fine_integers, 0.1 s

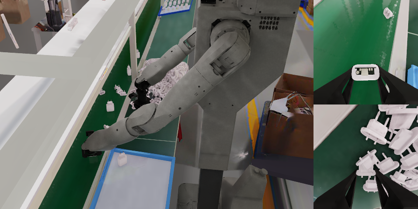R 448 -355 14, 0 0 -100, -58 -81 0, 46. L 664 59 20, 21 -64 -74, -95 -31 0, 49. Base. Head 0 60. Camera 133 1456 1328, 10 -82 -56, -99 -12 0
44835,-35505,1440,29876,-9611,24,4553,66382,5929,2029,21011,-15214,8155,4878,0,0,0,0,10481

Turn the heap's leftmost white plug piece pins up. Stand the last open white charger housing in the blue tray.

44852,-35481,1719,29877,-9613,29,3049,66385,5971,2022,21014,-15199,8157,3412,-1,0,6,0,10483
